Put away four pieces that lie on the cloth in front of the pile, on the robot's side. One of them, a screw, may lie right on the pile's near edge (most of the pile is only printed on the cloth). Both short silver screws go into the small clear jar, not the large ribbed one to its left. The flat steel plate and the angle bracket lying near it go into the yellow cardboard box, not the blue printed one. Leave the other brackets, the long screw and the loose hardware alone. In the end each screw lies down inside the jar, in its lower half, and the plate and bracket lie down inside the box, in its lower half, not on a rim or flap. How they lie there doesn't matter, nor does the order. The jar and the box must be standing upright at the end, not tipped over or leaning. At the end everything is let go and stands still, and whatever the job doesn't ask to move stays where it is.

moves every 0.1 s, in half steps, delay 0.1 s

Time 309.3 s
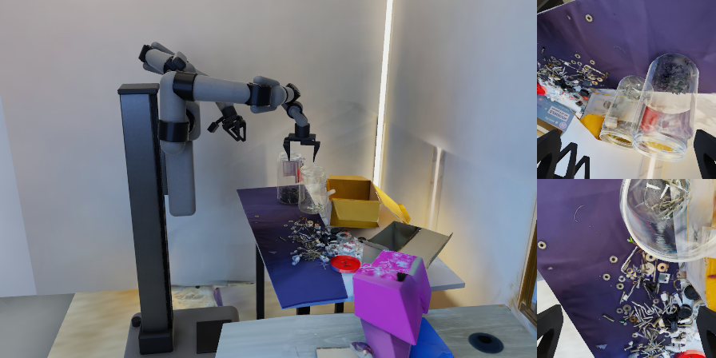C520 R536649709500600500599500487090e495573646 L477640750540585465521529594089e388557764

hold
hold
hold
hold
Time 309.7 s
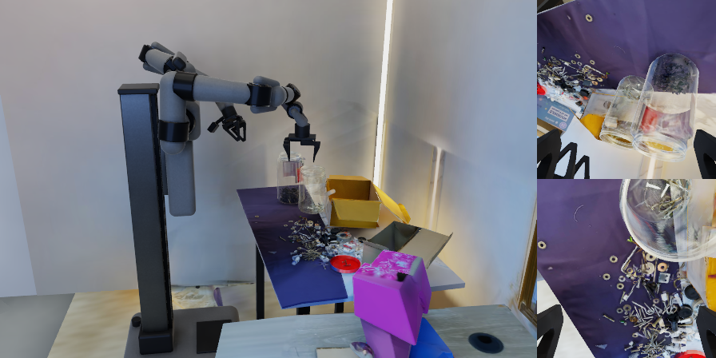C520 R536649709500600500599500487090e495573646 L477640750540585465521529594089e388557764

hold
hold
hold
hold
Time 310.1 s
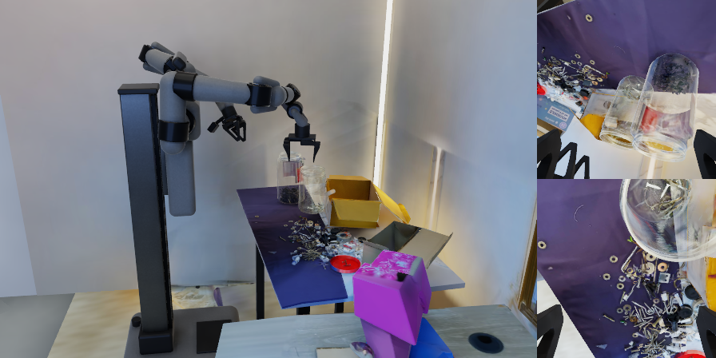C520 R536649709499600500599501487090e495573646 L477640750540585465521529594089e388557764

done
